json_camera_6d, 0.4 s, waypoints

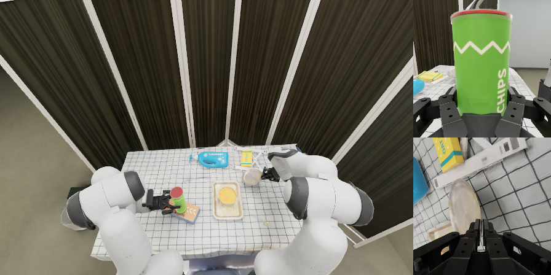R 364 255 1155, -43 44 79, 78 63 7, 4. L -155 351 1012, 99 -10 6, 12 71 -70, 58. Camera 1127, -2 -69 -72
{"right": {"position": [0.364, 0.255, 1.155], "rotation": [0.463, -0.641, 0.612, 0.776, 0.627, 0.070], "gripper": 0.004}, "left": {"position": [-0.155, 0.351, 1.012], "rotation": [-0.026, -0.699, -0.714, 0.117, 0.708, -0.697], "gripper": 0.058}}

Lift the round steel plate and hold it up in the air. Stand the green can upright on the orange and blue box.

{"right": {"position": [0.364, 0.255, 1.155], "rotation": [0.463, -0.641, 0.612, 0.776, 0.627, 0.070], "gripper": 0.000}, "left": {"position": [-0.155, 0.351, 1.014], "rotation": [-0.025, -0.694, -0.719, 0.127, 0.711, -0.691], "gripper": 0.085}}
